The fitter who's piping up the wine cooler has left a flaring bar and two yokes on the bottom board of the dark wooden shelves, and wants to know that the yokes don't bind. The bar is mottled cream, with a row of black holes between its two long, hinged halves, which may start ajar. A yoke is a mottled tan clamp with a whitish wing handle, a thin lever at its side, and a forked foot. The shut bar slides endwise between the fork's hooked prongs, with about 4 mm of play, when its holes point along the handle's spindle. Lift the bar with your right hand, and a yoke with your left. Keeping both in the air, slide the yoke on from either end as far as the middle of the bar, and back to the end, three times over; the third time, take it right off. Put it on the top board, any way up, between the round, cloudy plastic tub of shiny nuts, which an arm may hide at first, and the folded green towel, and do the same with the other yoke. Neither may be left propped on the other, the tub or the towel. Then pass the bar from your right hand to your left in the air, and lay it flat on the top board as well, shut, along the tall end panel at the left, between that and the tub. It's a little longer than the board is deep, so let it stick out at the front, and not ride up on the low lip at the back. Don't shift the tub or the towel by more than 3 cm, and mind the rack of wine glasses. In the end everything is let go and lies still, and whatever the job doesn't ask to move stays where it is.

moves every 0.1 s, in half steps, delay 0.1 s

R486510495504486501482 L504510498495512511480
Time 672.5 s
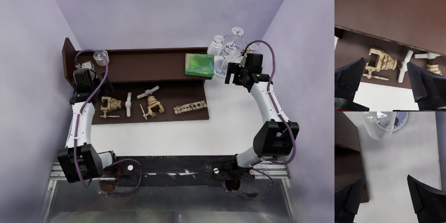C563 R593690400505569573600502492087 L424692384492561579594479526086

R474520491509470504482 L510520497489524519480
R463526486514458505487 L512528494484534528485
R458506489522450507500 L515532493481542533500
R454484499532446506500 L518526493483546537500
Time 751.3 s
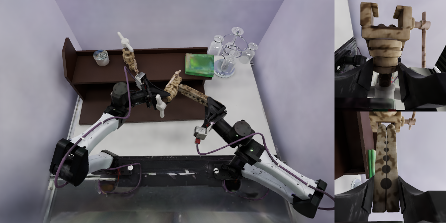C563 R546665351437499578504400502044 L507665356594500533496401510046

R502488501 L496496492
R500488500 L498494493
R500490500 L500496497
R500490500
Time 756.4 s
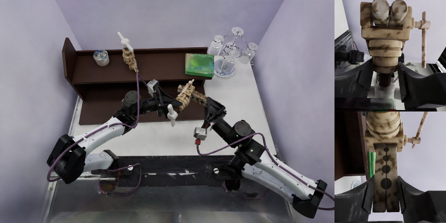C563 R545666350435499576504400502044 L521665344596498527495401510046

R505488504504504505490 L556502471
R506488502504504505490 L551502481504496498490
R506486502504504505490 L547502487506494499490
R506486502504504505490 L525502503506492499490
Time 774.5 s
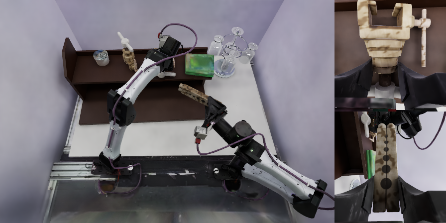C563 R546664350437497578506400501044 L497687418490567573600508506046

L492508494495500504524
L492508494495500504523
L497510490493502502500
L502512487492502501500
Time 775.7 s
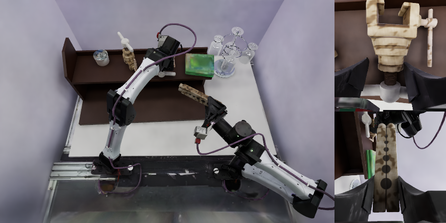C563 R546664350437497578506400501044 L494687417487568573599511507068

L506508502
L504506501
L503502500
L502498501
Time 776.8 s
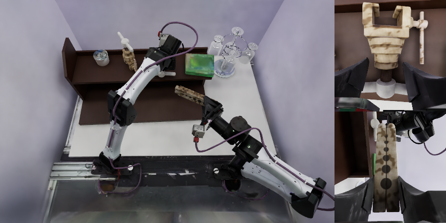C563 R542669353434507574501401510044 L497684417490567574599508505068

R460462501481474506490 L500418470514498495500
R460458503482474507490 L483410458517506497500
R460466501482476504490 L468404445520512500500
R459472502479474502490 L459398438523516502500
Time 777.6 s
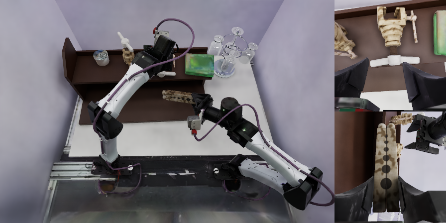C563 R530670357421527555492406534044 L493665402501557582600507495068

R456476500474470501490 L469434438525536506500
R457478498474472501490 L469442438525534506500
R458480497473470500490 L464442437527536507500
R458482494473470500490 L461446435530536507500
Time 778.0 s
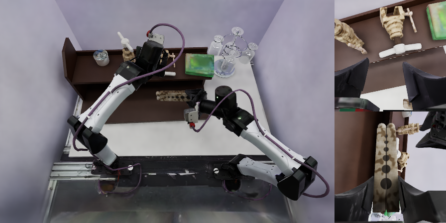C563 R524670360416534543487411544044 L488657392512550586598510481068

R459482492473470500490 L462456437527534507500
R459484492471470499490 L458464435529534508500
R458486489470468498490 L453470439529534508500
R459486488468468499490 L452480440527532510500
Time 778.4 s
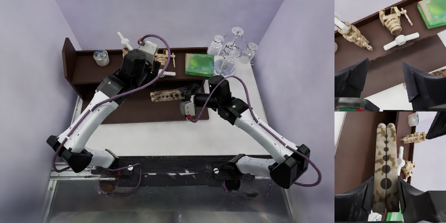C563 R517670362413540530481417553044 L481652381525542588593515467068

R461488486468466499490 L450486439529534508500
R463490480467464498490 L454492437529534508500
R462492477467464498490 L456502438527534510500
R464492474465464497490 L460508439527536510500
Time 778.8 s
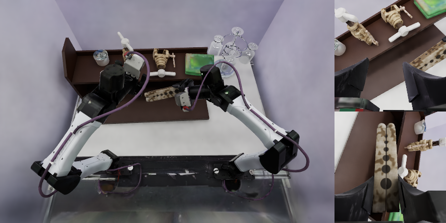C563 R511670366412544517474425560044 L471651370534534588588521457068

R465494470462462497490 L463514438529538511500
R468494466462462497490 L469522440527538510500
R469494465460462498490 L475532440529542511500
R469496460455460497490 L485538439529546511500
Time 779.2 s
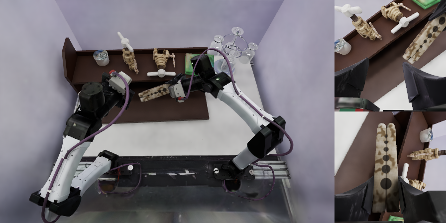C563 R504671370412548503465431564044 L461654360543525587582529451068

R474494454454462499490 L493538445527544510500
R474496451450460498490 L510550445527550510500
R474496444445458497490 L524560446530556510500
R482492437447462498490 L531554454527554507500
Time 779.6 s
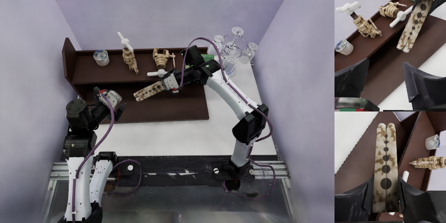C563 R497672375415551490455439565044 L455661352552517584576536446068

R497492429452470502490 L555550466528554506500
R516492413454478501490 L578546478528556506500
R522480409458482504490 L579548486525550503500
R517468419462484507490 L575526510520532503500
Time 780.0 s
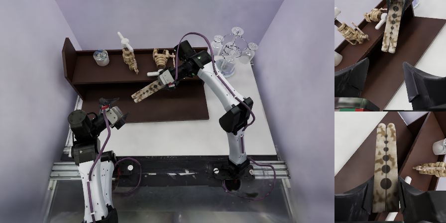C563 R494675377418554480448445566044 L461671347569511572562542434068

R514466423466484510490 L568502535518514503500
R513464425466484510490 L565488553514502501500
R512466429467484511490 L549494565507490498500
R510470435469486509490 L525498570504478498500
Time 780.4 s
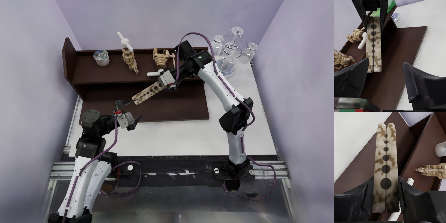C563 R494674374418553477447446566044 L476672347582508556547548426068

R510482443470490508490 L506498556505478496500
R508490451472492504490 L507492542505482496500
R508494461476494502490 L509488531506488495500
R508496466480496500490 L513490529505490496500
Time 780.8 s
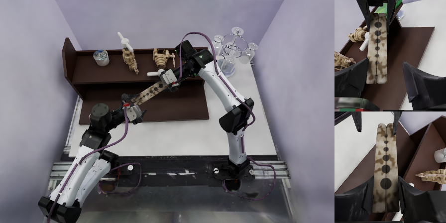C563 R494671370417549471446449567044 L479672354578508562551548428068

R506496475484496501490 L514492525505494496500
R505496484492498501490 L511490523505492496500
R503498492 L510482520508494496500
L511480518508494496500
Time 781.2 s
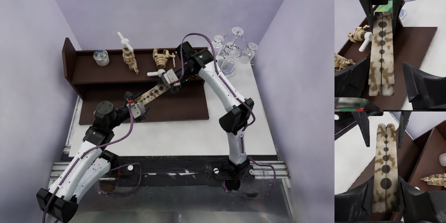C563 R495670367418546466445453569044 L482674357577510563552547429068

L511480518506496495500
L507478518508496493500
L503472512509496494500
L500470507510496493500
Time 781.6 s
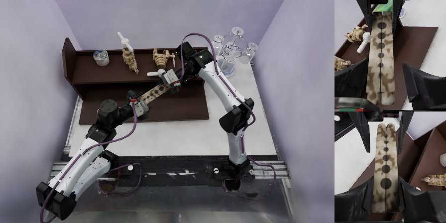C563 R495671366418545466445454570044 L484675359577511563552546428068

L499472504509496494500
L499474504509498494500
R499504504 L499476504509498494500
R499504504 L499478504506498495500
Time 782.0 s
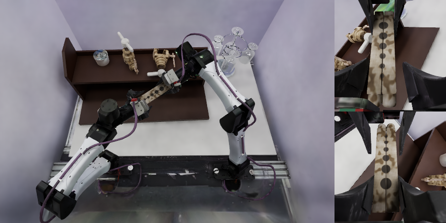C563 R495670366418545466445453570044 L484674359576510564553547429068

R499502504 L499484502505498496500
L499492502
hold
hold
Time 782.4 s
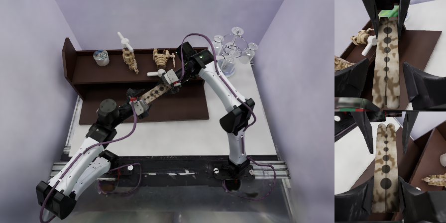C563 R495670366418545466445454570044 L484672360576507565555548431068

hold
hold
L501502498499500502460
L501502498499500502460
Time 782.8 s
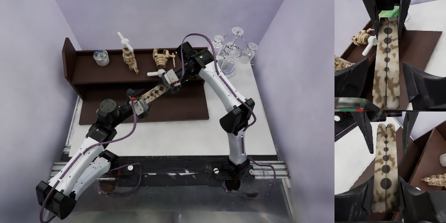C563 R495670366418545466445453570044 L484672360576506565555548431063

L500502500499500502460
L497500500502500501460
L497500500500500500460
L497500500502500501460
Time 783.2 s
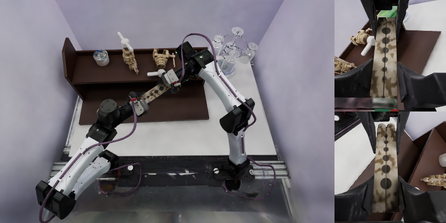C563 R495670366417545466446453569044 L484672360576507564554547431044

hold
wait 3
R500502500498500499531
R500502500498500499531
R500502500498500499530
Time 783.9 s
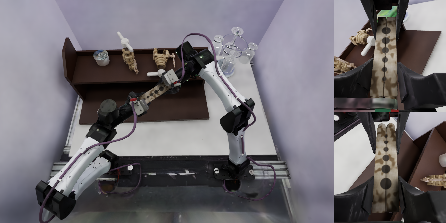C563 R495669366417544466446451569058 L484673359576509564554546430044

R505524504497502490500 L502480504508500496490
R504544508493504485500 L504452508519500491490
R505550511493504485500 L505440511524500488490
R505548511493504485500 L505440511524500488490
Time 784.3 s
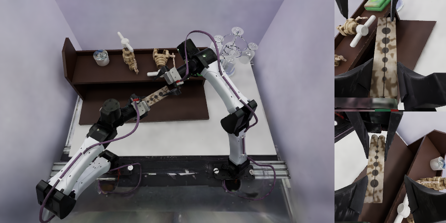C563 R494664365415541466448447567074 L483680358576518563552543426044

R503548510493504485500 L505442511523500489490
R503542510494504488500 L504446508520500490490
R502536507494502491500 L504454505517500490490
R499524504495502494500 L502462504515500493490
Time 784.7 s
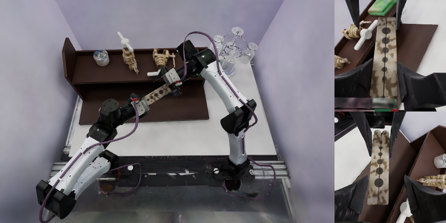C563 R495668366417544467446451569074 L484677359576513564553545428044

R500508503 L500470503511500495490
L502480501508500496490
R500494497 L500486500
R500494497 L500490500
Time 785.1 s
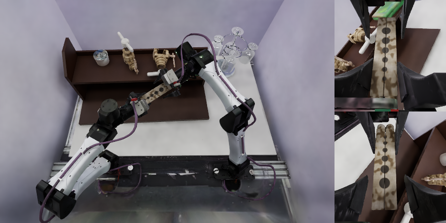C563 R495671366418546466446454570074 L484674360576509564554547430044

R500494497 L498492499
R498492499
R498492499
R498492499
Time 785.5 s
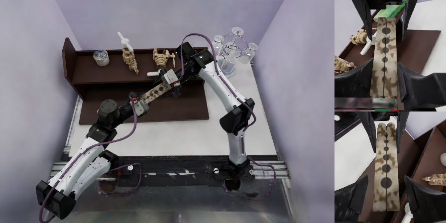C563 R495671366418546466446454570074 L484673360576507564554547431044

R498492499
R498492499
R498492499
R498492499
R498492499
R500494500
R500494500
R500494500
R498494499
R498494499
R498494499
R501494498
R501494498
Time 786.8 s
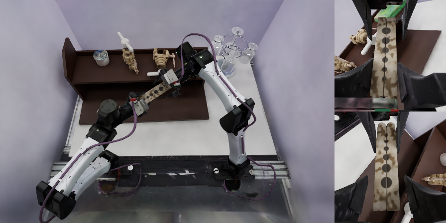C563 R495671367418546466446454570074 L484673360576507565555547431044

R521490513 L477506483
R541486525 L454510469
R540488524 L429516458497496500490
R527512514494498498500 L420530454493496500490
R508534496488496493500 L452554465483502503490
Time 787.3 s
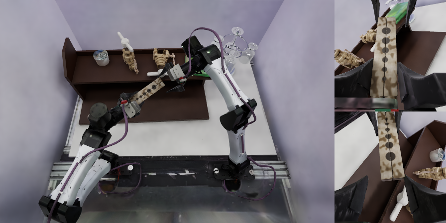C563 R500665371415545471449448569074 L475666357573500569559550437044

R494534491489494495500 L455578487470498500490
R493530492491494496500 L452588505462490494490
R492528494491494496500 L450590511457488491490
R492526494492496497500 L430582518457476484490
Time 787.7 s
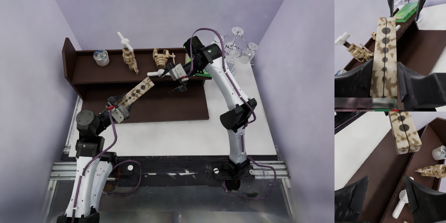C563 R501666371416545469448450569074 L464664354568497573564552443044

R494514495 L430576518458476479490
R499500494 L442572515461482479490
R501494498 L438570517460480476490
R503494500 L434568519461478472490
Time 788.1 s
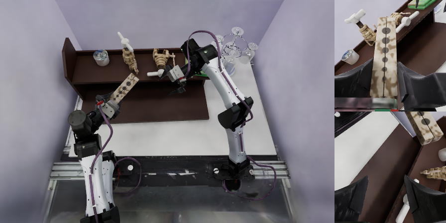C563 R500670370417545466446454570074 L451666357554499584575545452044

R503496500 L440564518463480473490
R503496500 L431556519466474472490
R503494500 L430548518468474472490
R502490501 L439540515473478473490
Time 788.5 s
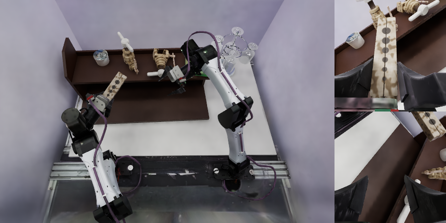C563 R500670370418545466446455571074 L440670360542504591585535460044

R502488501 L431534517474474471490
R503488500 L430530518474474471490
R503490500 L437530516476476472490
R503492500 L428528517478472472490
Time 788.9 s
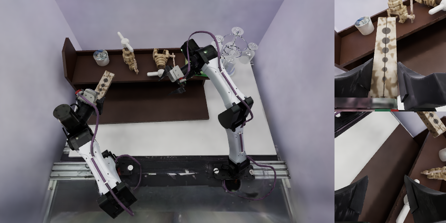C563 R500670370417545466446453570074 L427672364528509595592524470044

L425530517478468472490
L431530517478470472490
R500504503 L423532523478466472490
R500504503 L423530528478466472490
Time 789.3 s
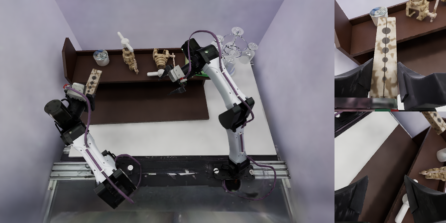C563 R500669370417545467446452570074 L416673367516513598597516482044

R499504502 L424530529480466473490
R499504502 L430532545482468474490
L438532558484472478490
L447532570487476481490
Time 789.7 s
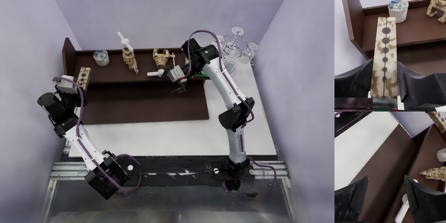C563 R500669370417545467446452570074 L405674372502519598600508496044

L464528580490482483490
L480524585495486486490
L489516586497490490490
L492512589500492493490
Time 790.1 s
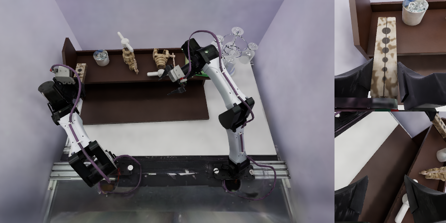C563 R500669370417545467446452570074 L399679384496525597600503503044

L491508590500494493490
L492508586502492494490
L495506561502494494490
L499512549502494494490
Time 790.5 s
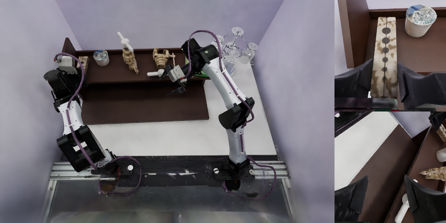C563 R500669370417545467446452570074 L397681398496526597600502504044

L500516537502494494490
L499516539502496494490
L503518537502496494490
L506512526502498494490
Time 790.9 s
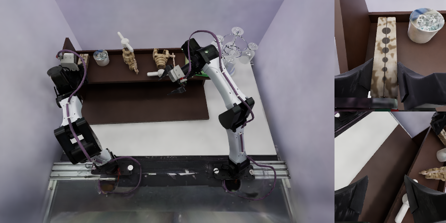C563 R500669370417545467446452570074 L396683404495526597600502505044

L505510516
L507510510
L509512509
L510520507
